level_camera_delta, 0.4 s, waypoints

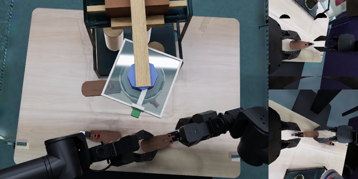R 161 1130 78, -39 91 -11, -28 0 96, 35. L 58 1151 44, 68 71 20, 27 1 -96, 45. Camera 1206, 0 98 20, 100 0 0

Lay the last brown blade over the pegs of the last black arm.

R500500500500500500501 L509501505500499500486
